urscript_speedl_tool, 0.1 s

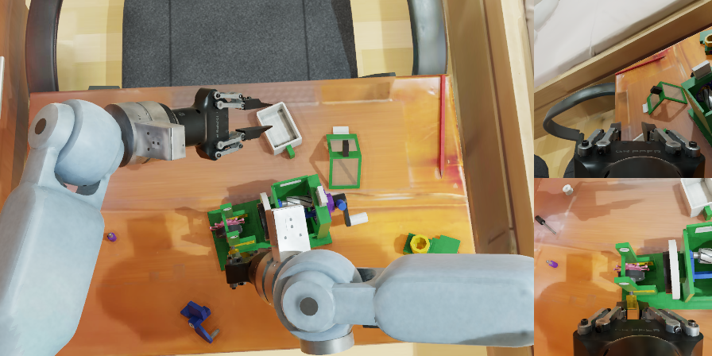R -44 1052 223, -34 89 32, 93 27 24, 14. L -1 965 403, 72 60 36, 0 52 -86, 29. Camera 1099, 0 95 31, 100 0 0

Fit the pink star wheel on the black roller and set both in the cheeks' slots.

speedl(in_tool([-0.001, 0.017, -0.006, 0.00, 0.00, 0.00]), a=5) # right
rq_move(255) # right
speedl(in_tool([0.000, 0.000, 0.000, 0.00, 0.00, 0.00]), a=5) # left
rq_move(181) # left
